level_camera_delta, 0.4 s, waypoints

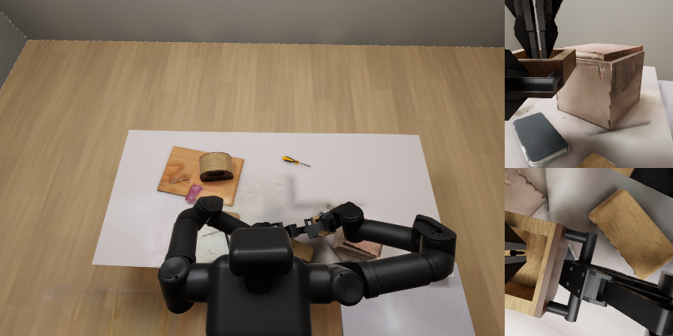R 314 1212 233, 0 100 0, -46 0 89, 6. L 243 1236 223, 92 34 20, -33 94 -8, 14. Camera 1375, -2 92 40, 100 2 0

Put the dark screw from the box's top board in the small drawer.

R500501500500500501511 L500500500500500500486
